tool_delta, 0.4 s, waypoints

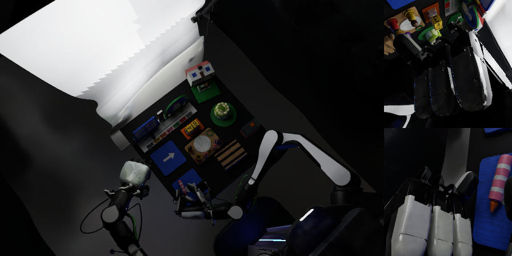R -36 1351 137, -31 74 59, 88 0 47, 28, tips 40 98 67, 43 44 73, 23 74 5, 38 72 -9, 49 71 -26. L -170 1232 151, 62 78 -9, 15 -1 99, 18, tips 34 -95 73, 35 -49 74, 17 -76 7, 31 -76 -4, 42 -79 -24. Camera 1392, 0 96 28, 100 0 0

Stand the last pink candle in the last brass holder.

R484500517500499500498t500499500i500500500 L500500500500500500504t500501500i500500500m500500500
